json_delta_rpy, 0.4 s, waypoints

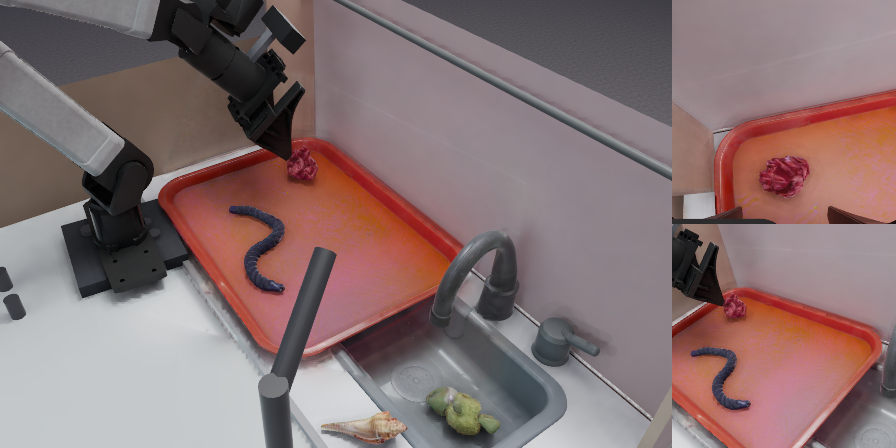R 248 39 77, 68 -8 -73, -12 -99 0, 74. Camera -44 -704 557, 36 69 -63, 88 -47 0

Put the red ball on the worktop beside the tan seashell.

{"arm": {"position": {"x": 12.8, "y": -4.6, "z": -27.2}, "rotation": {"roll": -0.5, "pitch": 1.3, "yaw": -1.5}}}
